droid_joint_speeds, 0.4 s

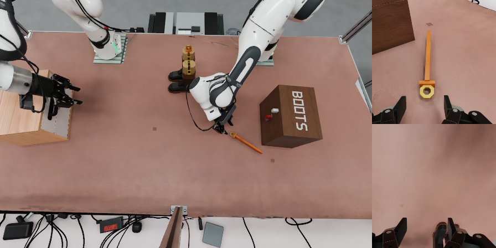R joints -16 0 12 -120 26 104 57, 489 -453 286, -19 44 -88, -94 -33 4, 66. L joints -30 39 -10 -106 62 118 -138, 559 269 52, 40 59 -70, 83 -56 -1, 60. Camera 836 32 936, -32 -1 -95, -2 100 0

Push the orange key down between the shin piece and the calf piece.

[0.00, 0.00, 0.00, 0.00, 0.00, 0.00, 0.00, 0.25, 0.02, 0.07, 0.06, 0.02, 0.05, 0.08, -0.01, 0.33]
